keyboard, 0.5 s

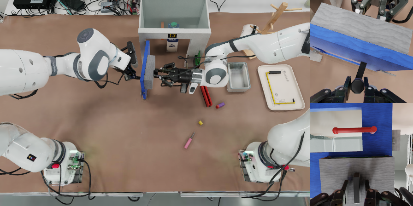R 3 832 479, -99 0 13, -13 1 -99, 30. L -117 833 471, 38 92 7, 23 -2 -97, 23. Camera 1043, -1 94 35, 100 1 0

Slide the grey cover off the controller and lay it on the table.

R> x3 L> x23
